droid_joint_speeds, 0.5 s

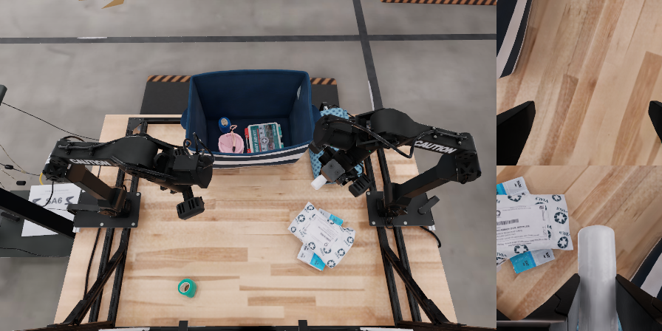R joints -6 79 92 -86 -6 -48, 16 -196 272, -7 30 -95, 75 64 15, 23. L joints -9 86 98 -84 -9 -25, -19 156 271, 12 -31 -94, -95 -31 -2, 79. Camera -303 13 1024, 42 0 -91, 0 -100 -1

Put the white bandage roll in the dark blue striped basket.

[-0.51, 0.40, 0.47, 0.32, 0.17, 0.72, 1.00, -0.75, -0.24, -0.66, 0.45, 0.23, 0.54, 0.00]
